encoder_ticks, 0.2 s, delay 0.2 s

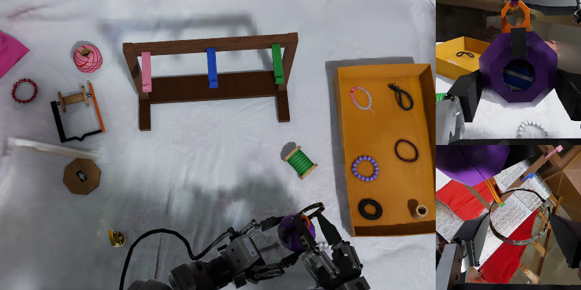R joints -99 47 7 119 -119 -20 4, 352 -100 248, 87 48 -9, -30 68 67, 61. L joints 79 -69 -1 -98 -10 -13 28, 342 -89 166, 51 -86 -8, -85 -51 9, 65. Camera 146 40 1229, 32 2 -95, 7 -100 0
926,2583,2132,3400,693,1824,2096,61,2943,1259,2040,934,1929,1899,2367,65

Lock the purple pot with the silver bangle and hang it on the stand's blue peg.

918,2604,2127,3413,665,1829,2086,20,2940,1263,2045,934,1926,1898,2363,62
